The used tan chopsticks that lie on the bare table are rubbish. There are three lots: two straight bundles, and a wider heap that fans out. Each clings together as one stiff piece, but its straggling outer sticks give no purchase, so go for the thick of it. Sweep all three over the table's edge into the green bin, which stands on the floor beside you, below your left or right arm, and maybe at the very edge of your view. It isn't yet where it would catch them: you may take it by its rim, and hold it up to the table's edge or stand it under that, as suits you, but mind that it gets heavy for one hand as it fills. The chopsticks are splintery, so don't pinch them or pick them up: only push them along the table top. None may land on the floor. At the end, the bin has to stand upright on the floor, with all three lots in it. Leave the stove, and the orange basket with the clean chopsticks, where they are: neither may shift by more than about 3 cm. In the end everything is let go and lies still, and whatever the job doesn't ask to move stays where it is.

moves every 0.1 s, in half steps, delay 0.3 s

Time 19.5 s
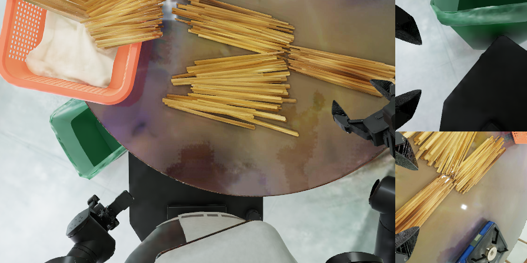C593 R602717272478575562584482552093e609680153 L425821171490599497563504422076e417680142

R521532489480464475500e583396544
R520530495480464477500e574394559
R512528497483464479500e563394572
R504528500483466479500e548398583
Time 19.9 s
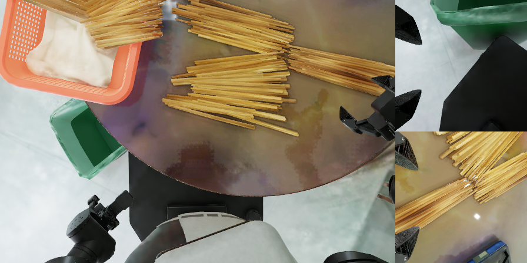C593 R607723270480586547564475572093e627662158 L425821171490599497563504422076e417680142

R492530501481466483500e535404596
R480530503481464485500e521412603
R474532504483466487500e507422606
R464532504483468491500e495432609
